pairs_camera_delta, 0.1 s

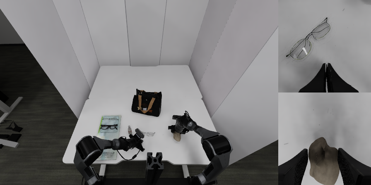R 286 301 948, 6 59 81, 99 9 -13, 51. L 18 364 920, 48 26 84, 64 54 -54, 0. Camera 973, -2 -69 -72

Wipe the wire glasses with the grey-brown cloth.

R: position x=+1 y=-2 z=-4 rotation rx=+0.5 ry=-0.6 rz=-0.2 grip=-11 | L: position x=+10 y=-5 z=-8 rotation rx=-1.5 ry=+1.8 rz=+9.9
